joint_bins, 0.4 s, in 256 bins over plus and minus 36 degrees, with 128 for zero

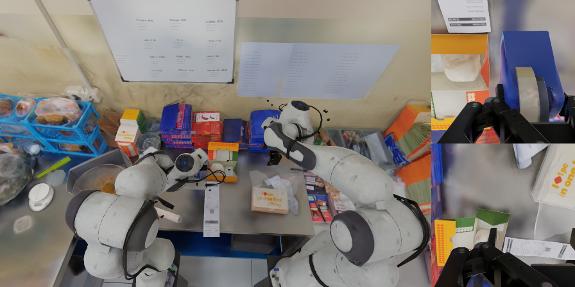R joints 44 -14 -33 -133 4 121 -91, 457 -189 267, -4 19 -98, -99 -17 0, 86. L joints 5 -10 -20 -160 34 174 -49, 448 158 149, 43 -1 -90, 2 100 0, 58. Camera -141 23 1230, 57 3 -82, 4 -100 -1

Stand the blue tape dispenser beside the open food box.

128 128 128 127 128 129 128 247 139 127 119 129 135 123 109 49
